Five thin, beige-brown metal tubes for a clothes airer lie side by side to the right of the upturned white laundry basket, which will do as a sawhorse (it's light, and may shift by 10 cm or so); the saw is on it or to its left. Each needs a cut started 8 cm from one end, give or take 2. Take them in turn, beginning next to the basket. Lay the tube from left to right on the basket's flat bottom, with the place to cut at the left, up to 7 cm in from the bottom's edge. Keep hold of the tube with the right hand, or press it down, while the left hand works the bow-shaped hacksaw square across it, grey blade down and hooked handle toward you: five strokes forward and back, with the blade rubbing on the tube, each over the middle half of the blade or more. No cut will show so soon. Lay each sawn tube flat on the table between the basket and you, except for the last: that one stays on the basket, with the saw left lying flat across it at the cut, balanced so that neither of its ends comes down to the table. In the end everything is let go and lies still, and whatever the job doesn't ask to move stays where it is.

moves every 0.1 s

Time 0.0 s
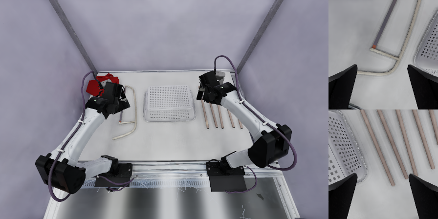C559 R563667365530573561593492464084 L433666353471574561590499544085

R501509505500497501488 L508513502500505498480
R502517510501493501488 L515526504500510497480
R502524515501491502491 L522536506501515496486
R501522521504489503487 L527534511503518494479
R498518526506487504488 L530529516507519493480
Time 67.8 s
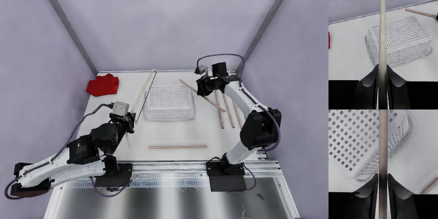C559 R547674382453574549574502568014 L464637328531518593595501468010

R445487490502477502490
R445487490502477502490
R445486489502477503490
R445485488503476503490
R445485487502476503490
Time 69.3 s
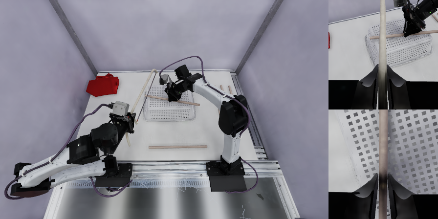C559 R504682377436575517528503596014 L464637328531518593595501468010

R488505495503494505490
R489503493502494504490
R491503491501494504490
R494503489501494503490
R495504487500495502490
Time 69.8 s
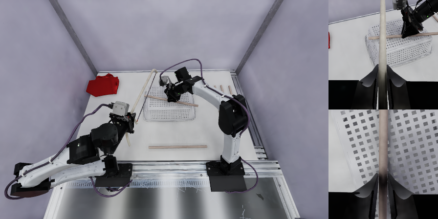C559 R503685378433572518527501596014 L464637328531518593595501468010

R498505486500495501490
R500504484499495501490
R500503484499495500490
R500503484498495500490
R500503484498495499490
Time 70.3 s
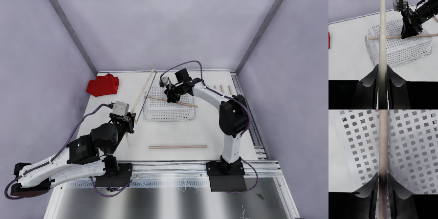C559 R503686378432571519526500596014 L464637328531518593595501468010

R500503484497495499490
R500503484497495499490
R500503484497495499490
R500503485497496499490
R500503486497496499490
R500503488497498499490
R501502490496499499490
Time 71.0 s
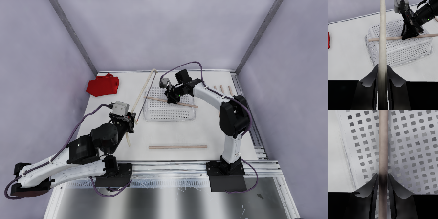C559 R503686376431570517523498597014 L464637328531518593595501468010

R501502491496499499490
R501502494497500499490
R500502496
R500501498
R500501498
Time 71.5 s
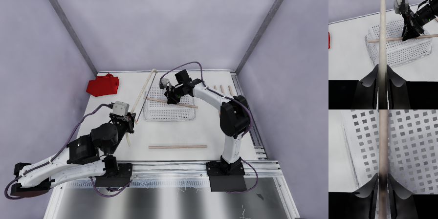C559 R502686375431571516522500598014 L464637328531518593595501468010

R501501499
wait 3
L500515498497500501491
R501501501 L499530495494501502491
R501501501500500500490 L499544493491501503491
L499552491489502504491
